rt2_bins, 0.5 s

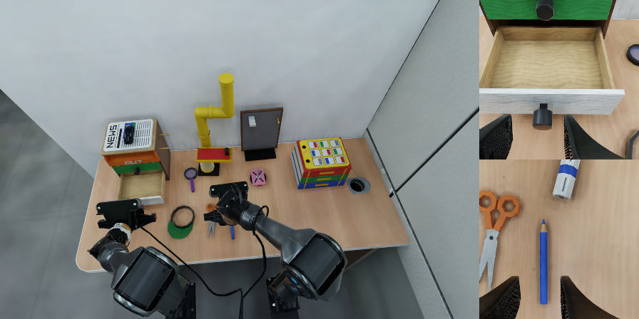R 213 -16 86, 25 2 -97, 5 -100 -1, 33. L 257 295 103, 77 3 -63, 5 -100 1, 41. Camera -118 -34 916, 55 -2 -83, -7 -100 -2

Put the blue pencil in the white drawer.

0 122 131 127 128 128 128 172 128 128 128 128 128 128 148
